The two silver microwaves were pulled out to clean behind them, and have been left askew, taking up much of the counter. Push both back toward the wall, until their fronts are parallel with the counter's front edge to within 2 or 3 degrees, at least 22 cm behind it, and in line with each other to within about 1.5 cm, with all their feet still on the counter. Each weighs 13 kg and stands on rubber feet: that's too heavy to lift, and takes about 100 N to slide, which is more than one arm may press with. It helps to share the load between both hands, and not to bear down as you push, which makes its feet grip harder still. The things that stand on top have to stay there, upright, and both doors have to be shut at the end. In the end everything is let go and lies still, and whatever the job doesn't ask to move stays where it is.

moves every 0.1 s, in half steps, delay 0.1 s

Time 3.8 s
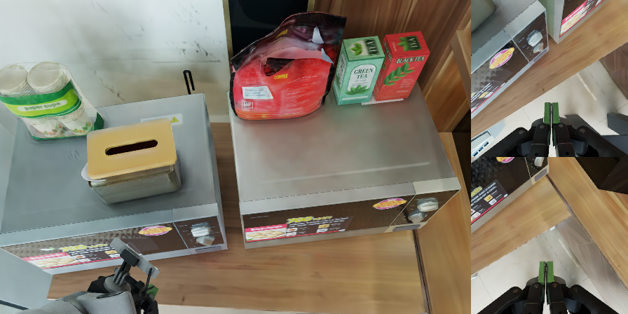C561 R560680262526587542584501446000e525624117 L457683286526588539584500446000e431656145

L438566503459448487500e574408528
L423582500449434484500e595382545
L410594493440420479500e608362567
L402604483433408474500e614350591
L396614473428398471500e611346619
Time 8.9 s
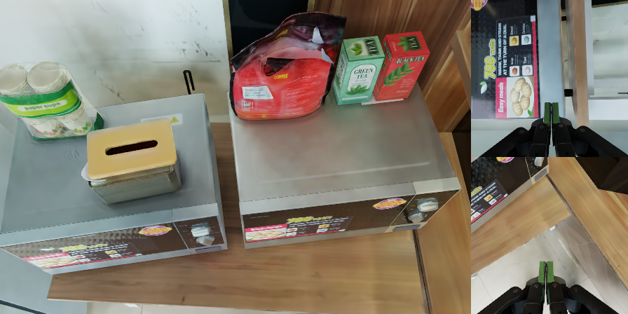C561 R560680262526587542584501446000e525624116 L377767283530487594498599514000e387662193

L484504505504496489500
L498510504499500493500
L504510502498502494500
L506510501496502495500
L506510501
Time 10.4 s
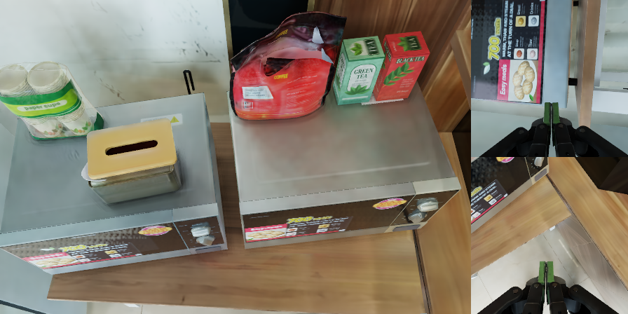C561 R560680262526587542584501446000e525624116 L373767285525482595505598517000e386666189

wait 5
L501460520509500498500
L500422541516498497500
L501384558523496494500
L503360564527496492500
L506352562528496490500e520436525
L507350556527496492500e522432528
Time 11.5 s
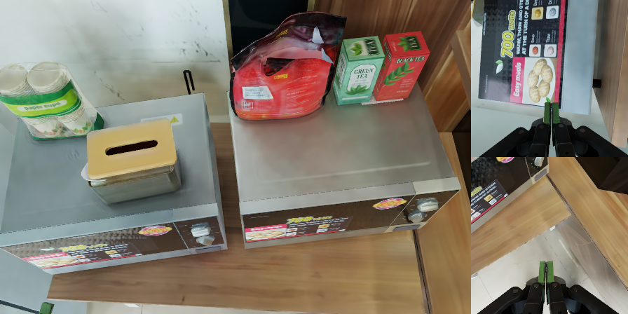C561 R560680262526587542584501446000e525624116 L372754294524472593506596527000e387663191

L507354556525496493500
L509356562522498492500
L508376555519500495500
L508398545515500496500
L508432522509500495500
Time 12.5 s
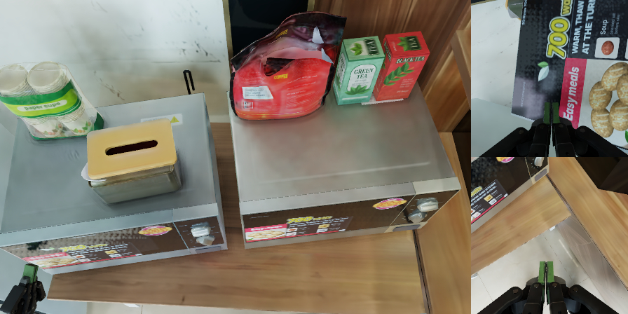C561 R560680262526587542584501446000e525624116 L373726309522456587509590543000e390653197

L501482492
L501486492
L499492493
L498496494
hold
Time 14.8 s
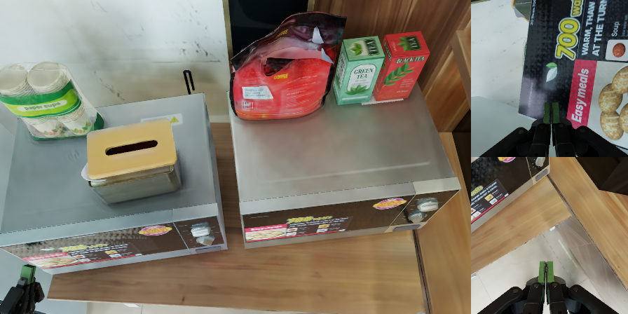C561 R559680263526587543586499448000e526623118 L373724308521455587510589544000e391651197

R369496625508462481500e576440595
R323504647509452483500e581434627
R278516655512446486500e574438653
R329516616508460494500e550456626
R308526605507458497500e540466637
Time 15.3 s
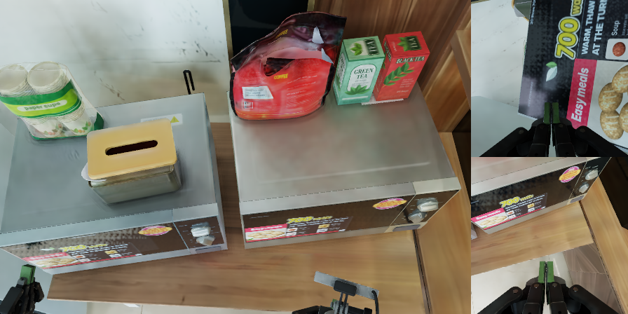C561 R533679282524580555596489475000e538615130 L373724308521455587510589544000e391651197

R288530593510454500500e528478641
R252536581511446501500e519486649
R246544560509448505500e508494645
R279544541506456508500e500502628
R343530531505470506500e496506598
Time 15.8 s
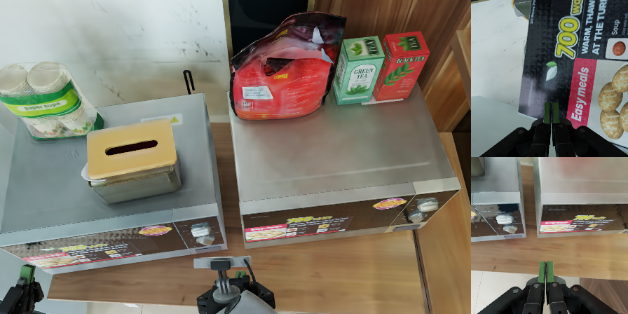C561 R492687294505576565599487507000e543611152 L373724308521455587510589544000e391651197

R412514524502486506500e496506562
R459498523504496505500
R485488520
R493486513504502505500
R496486511
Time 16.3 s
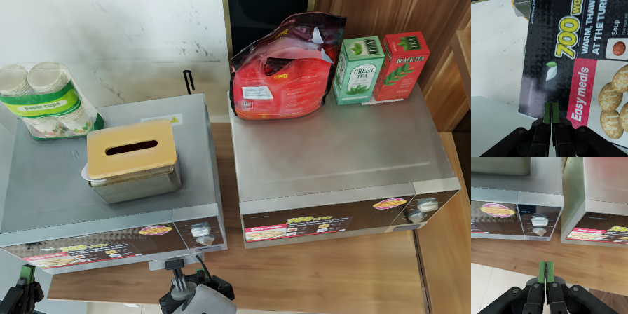C561 R477691296497575566598488518000e543612162 L373724308521455587510589544000e391651197

R496488508
R498492507
R499496506
R501498504
R500500503
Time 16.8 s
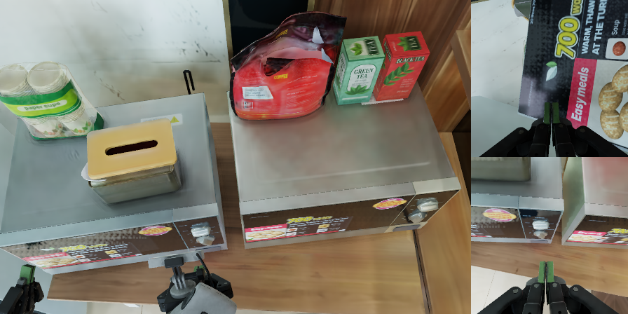C561 R477689297497575566598490517000e543612162 L373724308521455587510589544000e391651197

hold
R489502506500498500500e499502511
R461504518504492502500e498506532
R421508535508484507500e493512565
R374520550510474510500e484524602
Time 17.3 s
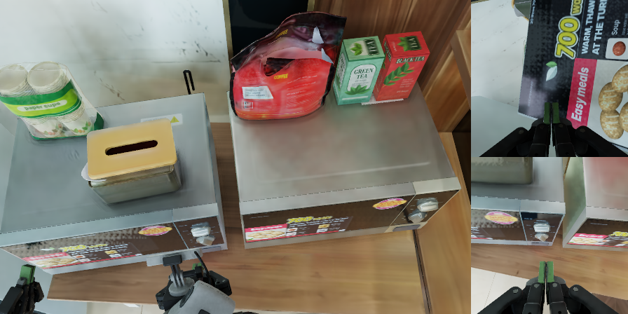C561 R475689299495573568598490518000e542612165 L373724308521455587510589544000e391651197

R333540560511466514500e475540635
R307564563510458515500e461560659
R290590555508456517500e449580669
R289610541505454516500e438596665
R302624525504456515500e431608650
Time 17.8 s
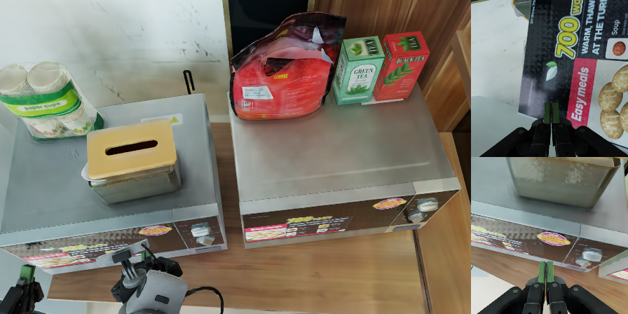C561 R445697306473566570591495540000e538619185 L373724308521455587510589544000e391651197

R327624511503460513500e429608626
R359608503502466509500e437596597
R399574502502476506500e452574564
R438534506504486505500e469544535
R465502508504494505500
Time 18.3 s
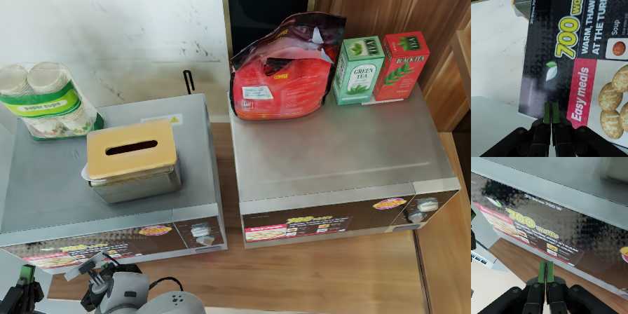C561 R419720305454565561580500560000e528635206 L373724308521455587510589544000e391651197

R483486508
R491482505
R493486501
R493490498
R495492497
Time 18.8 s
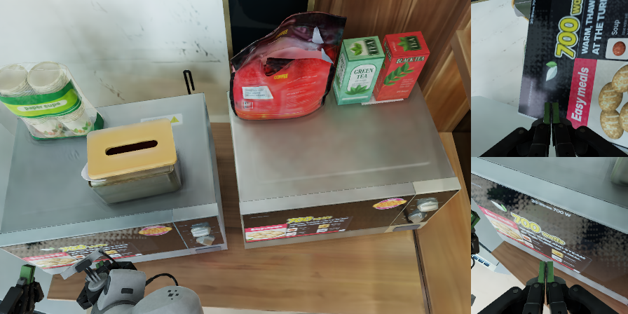C561 R417720307452563561579501561000e527638208 L373724308521455587510589544000e391651197

R498494497
R500496497
R504496499
R504496499
R504496499
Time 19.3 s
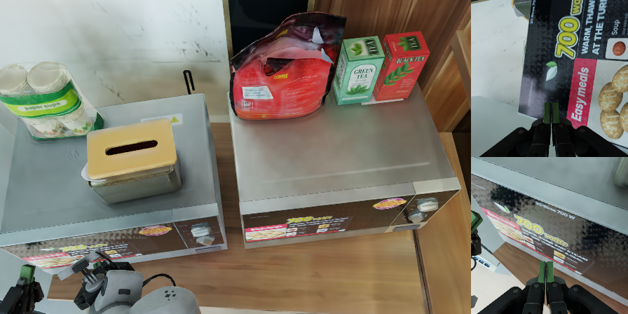C561 R416720307452563561579501562000e526638208 L373724308521455587510589544000e391651197

R503498498
R503498498
R503500498
R503502498
R503502498
R503502498
R503502498
R503502498
R503502498
hold
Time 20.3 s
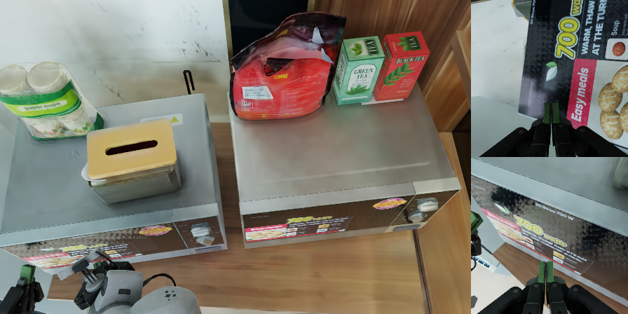C561 R416719307452563561579500562000e526638207 L373724308521455587510589544000e391651197

hold
hold
hold
R498500530 L499500506502498499500
R493500559499500498500 L502500512
R490502567 L500500513
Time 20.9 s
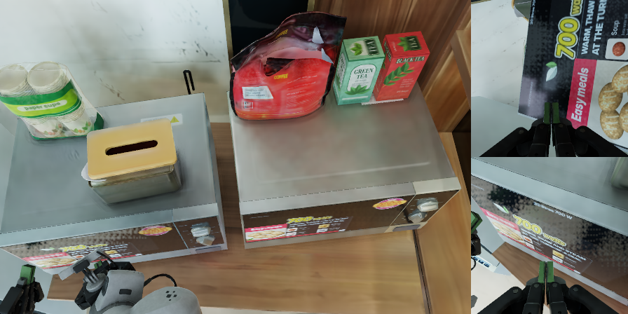C561 R417719307452563561579501561000e526638207 L373724308521455587510589544000e391651197

R483506562 L499502518
R479512550 L496502521
R476514540 L495502522
R476512534 L490500523
R478508530 L488500520
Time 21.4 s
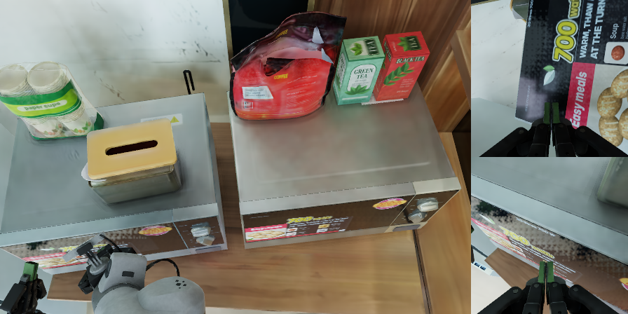C561 R417718314453564561579501561000e527641211 L374724310522455587510589544000e391652197

R481508528 L487500518500496497500
R483508529 L485500520500494497500
R483508529 L486500521499494496500
R498506548503502498500 L490500542499496496500
R513504564506506495500 L498500561498498497500
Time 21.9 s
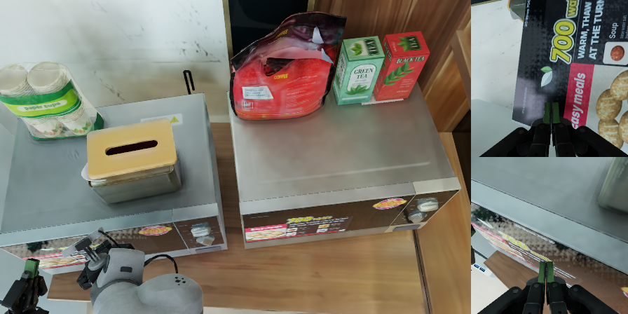C561 R416718316453563561579500561000e527642212 L374724312522455587510589544000e390652198

R520502576506508495500 L502498576497500500500
R522502582509508495500 L506498587e491502553
R526502587509510495500 L509498601496500501500e489504560
R535500598511510494500 L513496612
R531500603511512494500 L511496619
R529500607511512494500 L510496628494502499500
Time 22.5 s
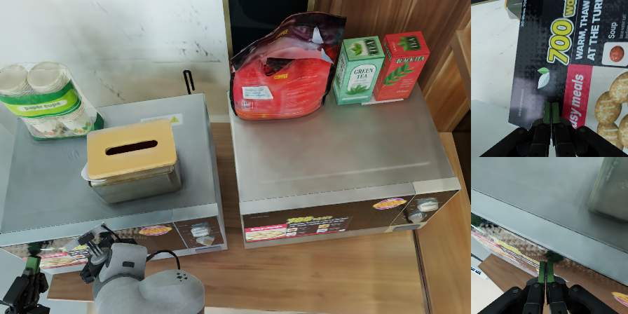C561 R417718319454563563580500559000e527643213 L375724314522456587509590543000e390652199

R526500610509512493500 L507496633494504499500
R522500613509512493500e487562538 L506496636494504499500
R514500614511512494500 L503496641494504499500
R519496626511512491500e485570542 L506496641494504499500
R514496627512512493500e485572545 L507496640494504499500
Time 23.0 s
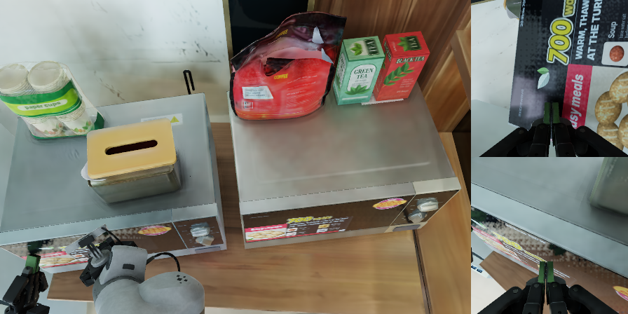C561 R418718319455564562581500559000e527643212 L374724314522456587509590543000e390652200

R503500613511510494500 L507496643494504499500
R506498616511510494500e481574543 L507496643494506499500e483516581
R504498614510510497500e481574543 L507496643494506499500e483516581
R501498617510510497500e479578545 L508496645496506498500e483518581
R497498615510510497500e479580545 L508496645495506497500
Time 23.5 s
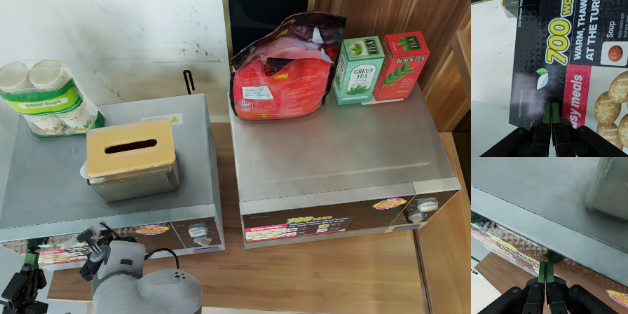C561 R417718320456564563581498558000e527644213 L373724316522456587508590543000e390653201

R497498615510510497500 L511496645495506497500e483518581
R499492621512510496500e478582546 L510496643495506497500e483518581
R493494619512508496500e475584546 L510496643495506497500
R493496616510508497500e475584546 L513496644495506497500
R491494617510508497500e475586546 L513496644495506497500e484518579
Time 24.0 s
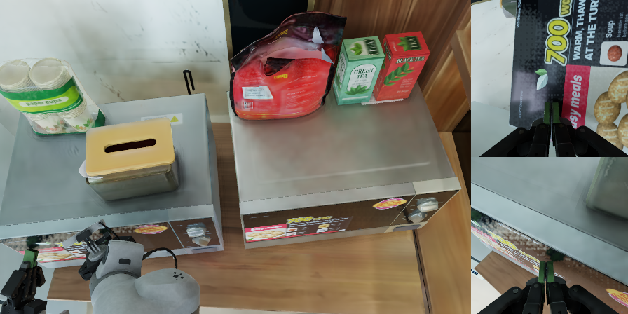C561 R416719321457564563581498558000e526645214 L372724317523457587507590543000e389653201

R496496613510508497500 L511496642495506497500
R499492624513508497500e478584546 L512494646495506494500e484518582
R496492623513508497500e476586547 L514492640497506493500e485516581
R493498613512506498500e477584544 L513486648498504491500e485516584
R493494616512506498500e477584544 L517486646498506491500
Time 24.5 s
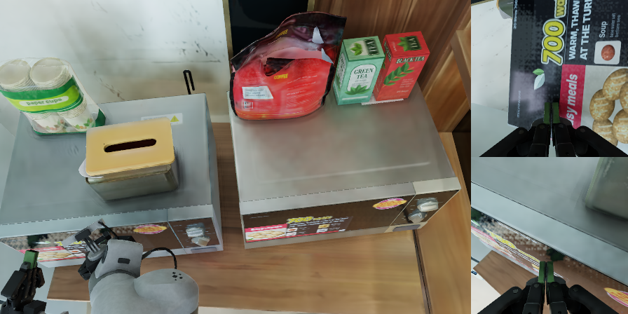C561 R416719321457565563582498558000e526645214 L372725318523458588506591542000e389654201

R495498609510506497500e478580543 L515486631498506491500e487514577
R493496610512506498500e478580543 L514486630498506491500e487514577
R496496611510506497500e478580543 L513478641500504490500e487512582
R494496615512506498500e477582544 L518478641500506490500
R500500500500500500500 L500500500500500500500
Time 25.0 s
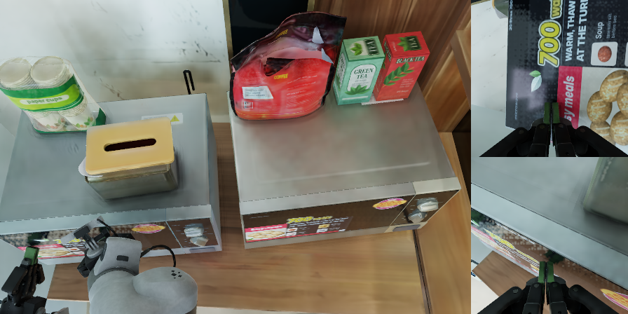C561 R416719322458565563582497557000e526646214 L371726320524459588505591541000e389654202

R500500500 L500500500
R500498503 L504494517
L509492524
L506494521
L498498514
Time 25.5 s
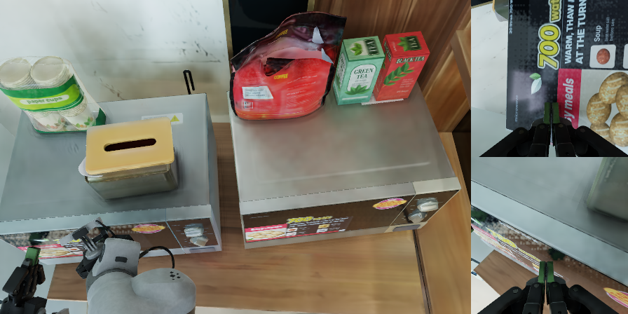C561 R416719322458565563582498557000e526646214 L372726320525459588504591541000e389654202

L495500509
L495500509
L495500509
L495500509
L495500509
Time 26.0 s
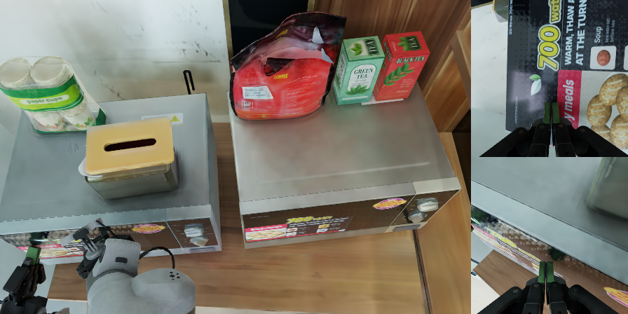C561 R416719322458565563582497557000e525646214 L372726320525459588504591541000e389654202

L495500509
L495500509
R503498526501496502500 L495488535504498489500
R506498549505494503500 L496474562506498482500
R514498566507498502500 L502472583505500483500
R524502578506502501500 L510472602503502485500
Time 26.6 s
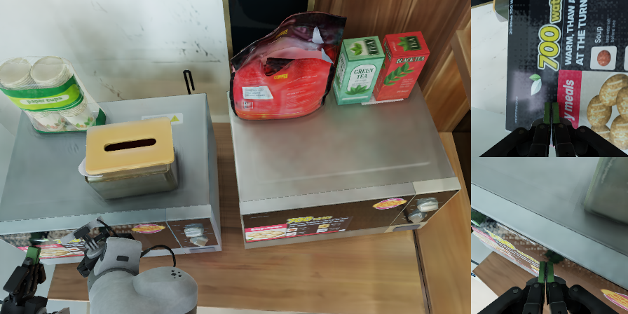C561 R416718322457564564582498558000e526646214 L372726320525459588505591541000e388654202

R533500589507504499500 L514470614502502486500
R543500599509506498500 L520470625501504489500
R541500603507508497500 L519470633500504490500
R539500610509508495500e500556538 L517468640500506490500e489510570
R536500609507508497500 L514466642500504490500e488510571
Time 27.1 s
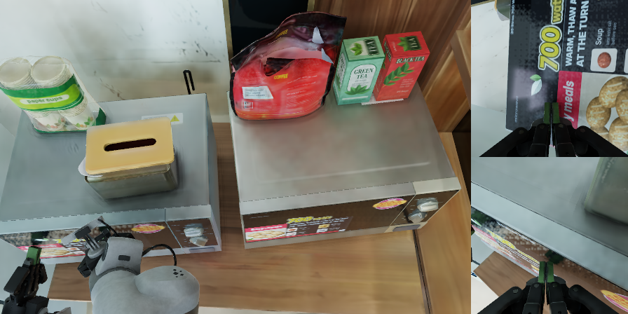C561 R416718322456563563581498559000e526646214 L372726320524458587506591542000e388655201

R538498608507510497500 L514466640500504490500
R500500500500500500500 L500500500500500500500
R500500500 L500500500
R507500489 L502502490
R508500491 L502502490
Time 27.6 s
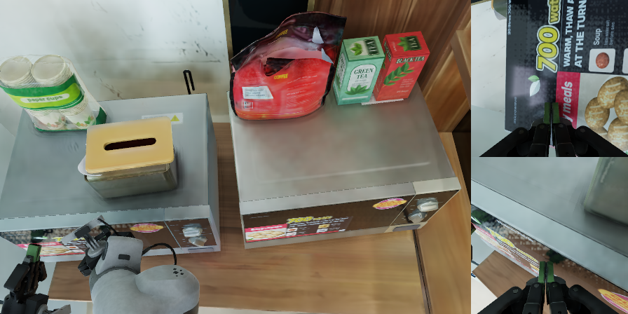C561 R416718323456563564581497559000e526646215 L372727321524459588505591541000e388656201

R510502490e505490493 L498500491
R508502491 L498500491
R507504492 L497500493
R505504493 L497500493
R505504493 L498500494
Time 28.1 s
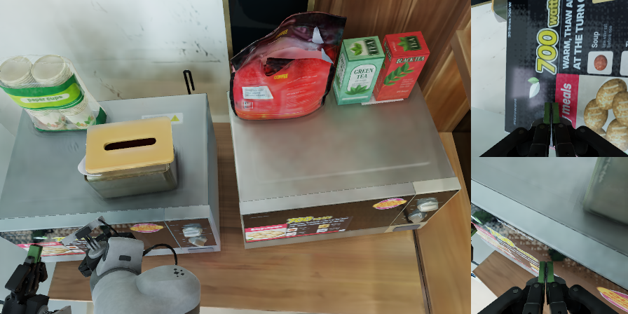C561 R416718323456563564581497559000e526646214 L372727321525459588505591541000e388656201

R505504493 L499498496
R505502496 L500496497
R503500498 L502496499
L502496499
hold
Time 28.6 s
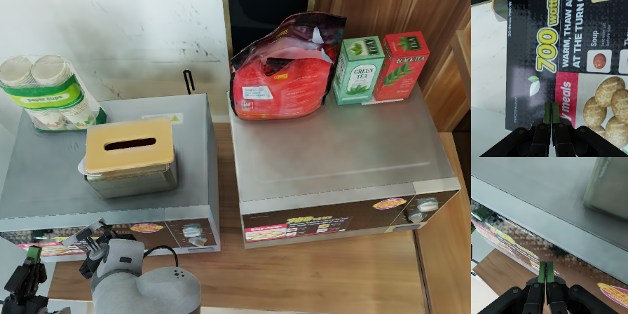C561 R417718322456563564581497559000e526645214 L372727320525459588505591541000e388656201

hold
R488502502497496502500 L479488486504496492500
R473504501497492505500 L456478474507494484500
R473506501497492505500 L458480483505494483500
R474508503497492502500 L465486498503496488500
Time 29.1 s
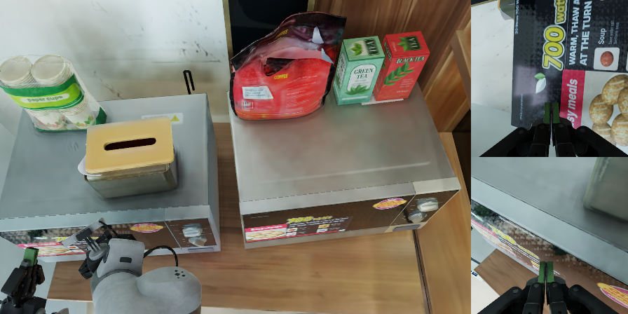C561 R416718321455563563581498559000e526645214 L370725318523456587507590543000e388656200

R479510506497494502500 L477492513502496490500
R483510508 L483494524501498492500
R485508510 L487496526501498492500
R485508510 L486496527501498492500
R486506514 L485496530499498493500
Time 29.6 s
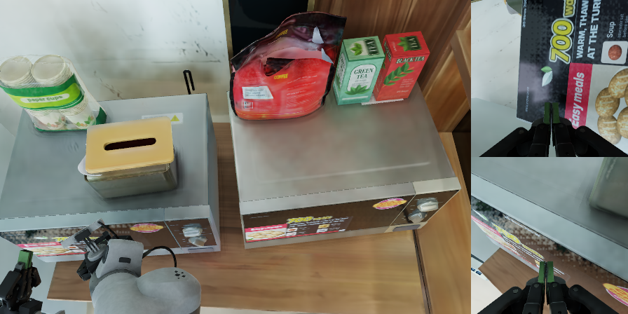C561 R415718321454564562580500560000e527646215 L369724317522455586508589544000e388656199

R488504517 L485498530499498493500
R508500535503502498500 L494496551498500494500
R526498548506506495500 L504494569496500495500
R539496558508508494500 L509492585495502497500
R550496572509512493500 L513496592493502498500
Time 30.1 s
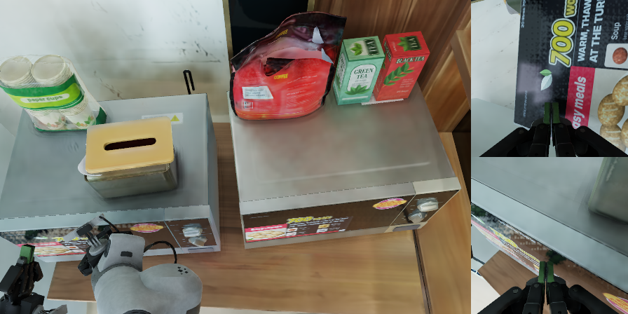C561 R415719323452563561579501561000e527648216 L370723321522454586509589545000e387657200

R558494582509514493500 L514496591492502499500
R562494591511516491500 L521496603492504499500
R558494595510516490500 L520494612492504499500
R556494601510516490500 L519494620490504500500
R554494603510516490500 L516494626490504500500
R555494607510516490500 L517494630490506500500
R555494610510516490500e496540524 L516494636490506500500
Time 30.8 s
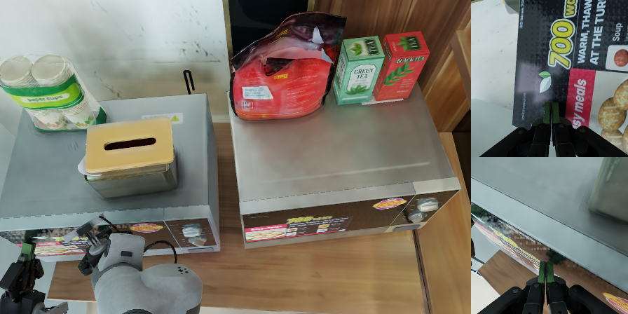C561 R415719323452563561579501561000e527648217 L370723321523454586509589545000e387657201

R552494612510516490500 L514494642490506500500
R559494619511518488500e494544525 L518494641490506500500
R554492613511518488500 L520494640490506500500
R563490616513518487500e495538522 L523494641490506500500e490508577
R558484610512518490500 L523494641490506500500e489508576
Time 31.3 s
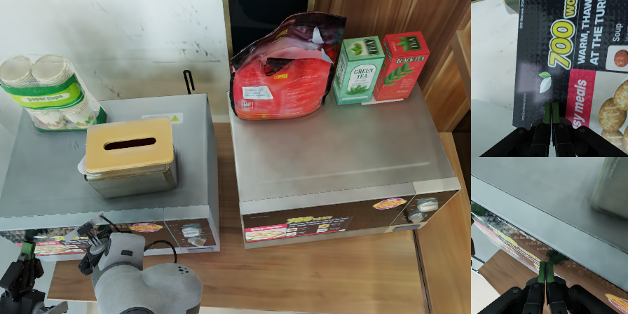C561 R414720323452564560579502562000e527649217 L370723322523454586509589546000e387657201

R564484615514520489500e495534519 L522496639490504500500
R560484611514518489500e495532517 L524496645489504499500e490506577
R563480614513520487500 L528492647490504500500
R552482607513516487500e493532516 L530494630492508499500
R549482606513516487500 L528494634492508499500e492508573
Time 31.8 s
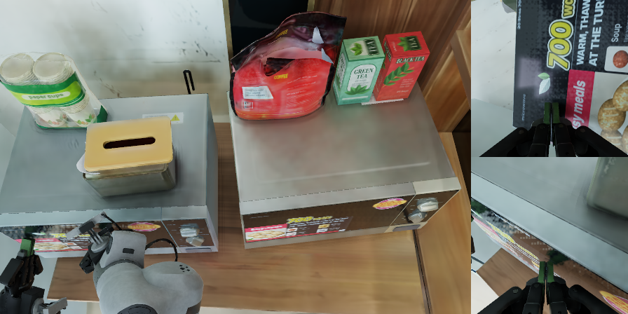C561 R414721325452564560579502561000e527650218 L369723324522454586509589545000e387658202

R549482609512518490500 L526494638492508499500
R555480610512518490500 L529494651490506500500e490510580
R560480611514518492500 L532492651492508499500
R557482606514516492500 L528494631492508499500
R560482603512516490500e498528517 L529494623492508499500e493508567
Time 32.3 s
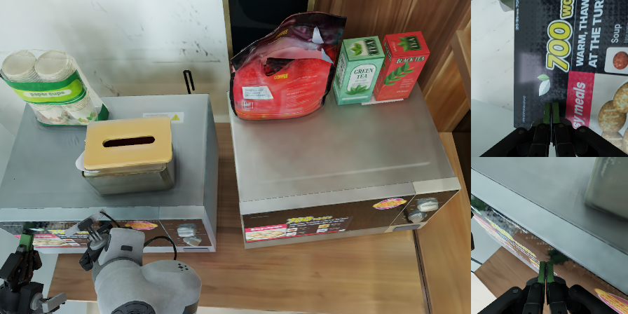C561 R414721326453564561579501561000e526651218 L368723327522454586508589545000e386658204

R560480601512516490500 L529496623490508498500
R543480579509512493500 L516498597492506496500
R529482562509510495500e496516508 L507502576493504495500e494508541
R526482558509510495500 L506502572493504495500
R518482545507506497500 L499504557493502495500
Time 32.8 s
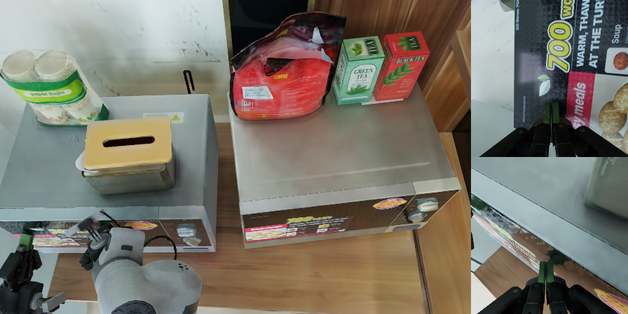C561 R414721326453564561579501561000e526652218 L368723327523454586508589545000e386658204

R509482534507504497500 L494506543495500494500
R504482525506504498500 L491506533495500494500
R501482517506502498500 L489508524495498494500
R503482516 L490508523495498494500
R499482511 L488508517495498494500
R498484504504500499500 L489508512497498493500
R497486500 L487508506497496493500
R495486494 L487508500497496493500
R494490489 L485508494498496494500
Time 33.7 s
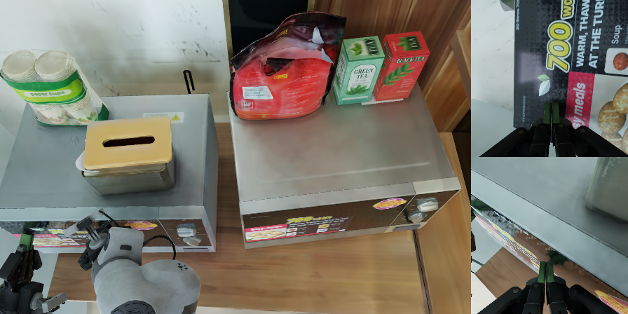C561 R413720326452564561579501561000e526652218 L368723327522454586509589545000e386658204

R493492488502498499500 L485506491498496494500
R496492488 L488504494498496494500
R498492491 L492502499498498494500
R502494493 L496500501498498494500
R503496495 L497500502498498494500
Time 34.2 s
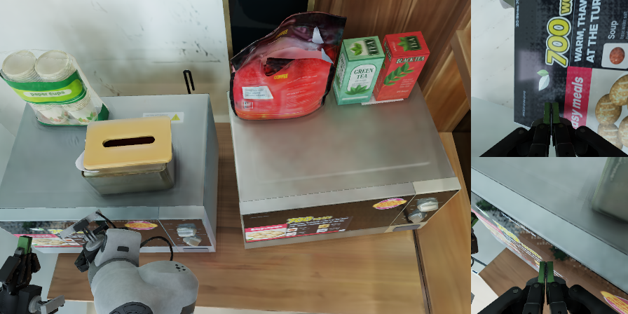C561 R412719325451563560579502562000e526652218 L366724325521455587508589545000e386659203

R500500500500500500500 L500500500500500500500
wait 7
R504502525503504498500 L501498530499502498500
R508500552507508492500 L505494560496504498500
R507500553507508492500 L503496562
R516500562508510494500 L509498575494504499500
R533496579509512493500 L516498590494506499500e495506548
R543496589509514493500 L522496601493506501500
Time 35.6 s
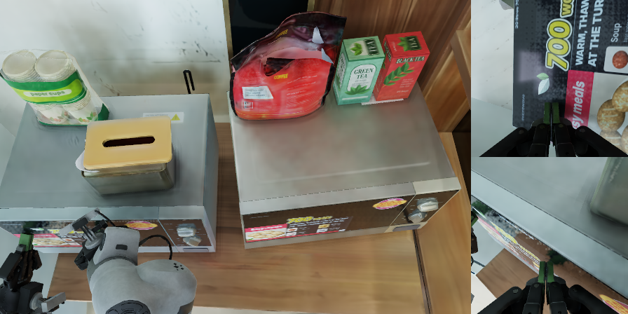C561 R412720326453564561579501561000e526652219 L367723327522454586509589545000e386659204

R556494599511516491500 L533496617491508502500e494506563
R555494604511516491500 L532494626491510502500
R553494608511516491500e491544520 L530496624491510502500e491510569
R549494609511516491500 L524496632491510502500e492514573
R552492622512518490500e486556524 L523496638491510502500
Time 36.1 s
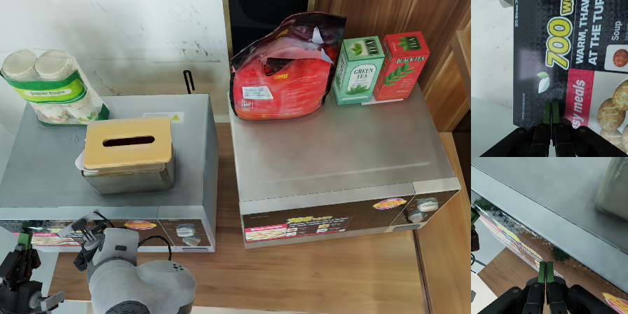C561 R411720326452564560579501561000e526653219 L366723328521454586509589545000e386659204

R548488621514516492500e485554522 L526496638491510502500e490516577
R500500500500500500500 L500500500500500500500
R500500500 L500500500
R508496494 L506498508
R509496495 L507498509
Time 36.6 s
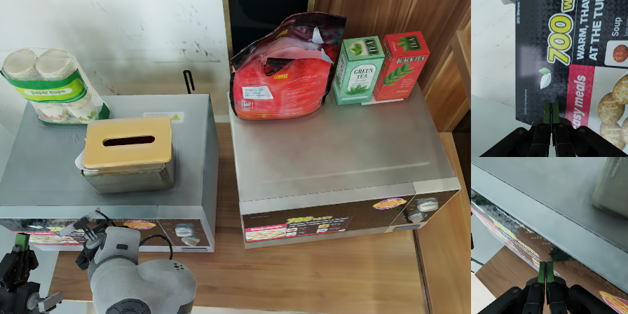C561 R412721326453564560579501561000e526654219 L365723327520454586509589545000e386659204

R508496494e503490495 L507498509
R505498493 L507498509
R505498493 L507498509
R505498493 L506500508
R505498493 L505502506
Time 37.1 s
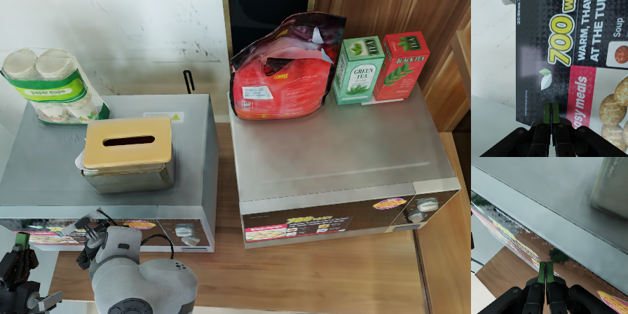C561 R412721327452564560579501561000e526653219 L365723327521454586509589545000e386659204

R506496495 L504504505
R507496497 L501504504
R509496498
R507496499
R504498499 L498504501
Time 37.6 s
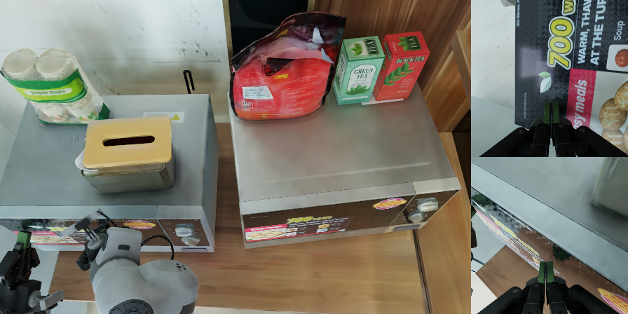C561 R413721326452564560579501562000e526653219 L366723328521454586509589545000e386659205

hold
R500496523504506499500 L504502530497502500500
R499492547506508498500 L509500559494504499500
R496490549509508498500 L508498561496506498500
R503490559507510497500 L518498580494506499500
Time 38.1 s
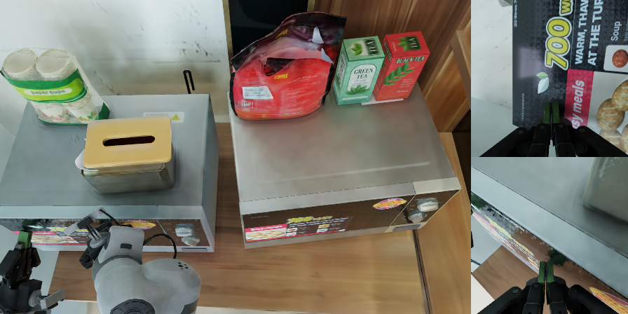C561 R414721327453564561579499561000e526652219 L366723329521454586509589545000e386659205

R520488576509512495500 L530496599493508501500
R530488586510514497500 L536496609493510503500
R541486596510516497500 L543494621493510503500
R538486602512516496500 L543494630493510503500
R537486607512516496500 L542494638493512503500
